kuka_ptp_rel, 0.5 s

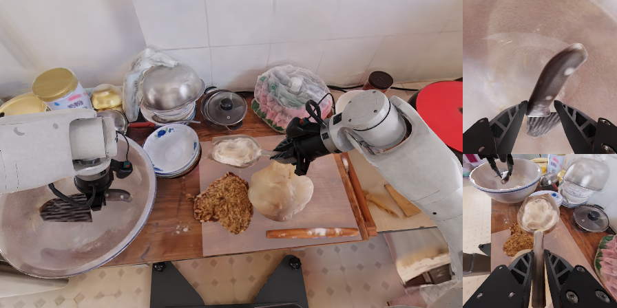R joints -51 -26 57 -109 28 46 63, 410 -152 199, 19 62 -76, 95 -31 -1, 14. L joints 133 57 -109 -105 -55 46 -48, 373 315 141, -7 31 -95, -97 -22 0, 46. Camera 95 -7 781, 50 -5 -87, -10 -100 0

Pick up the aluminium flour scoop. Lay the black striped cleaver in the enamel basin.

R: PTP_REL {A1 14.96, A2 -15.67, A3 -14.29, A4 8.79, A5 -9.48, A6 -9.31, A7 14.99}
R: GRIP(0.0)
L: PTP_REL {A1 15.58, A2 0.16, A3 -0.95, A4 8.24, A5 -7.51, A6 -0.20, A7 12.07}
L: GRIP(2.9)
